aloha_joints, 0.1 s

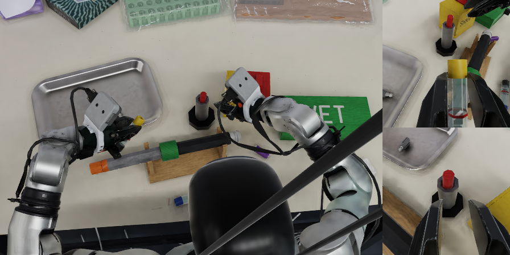R joints -56 -41 27 0 53 53 10, 389 -47 124, 61 59 -53, 70 -71 1, 25. L joints -37 72 -7 -7 -57 45 -50, 319 145 173, 45 -76 -48, -83 -55 9, 18. Camera -104 74 908, 48 -5 -87, -11 -99 0
[-0.652, 1.263, -0.128, -0.119, -0.994, 0.792, -0.867, 0.22, -0.978, -0.711, 0.468, 0.000, 0.933, 0.927, 0.175, 0.31]

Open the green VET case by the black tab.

[-0.652, 1.263, -0.128, -0.119, -0.994, 0.793, -0.867, 0.00, -0.884, -0.765, 0.353, -0.146, 1.043, 1.014, 0.045, 0.32]
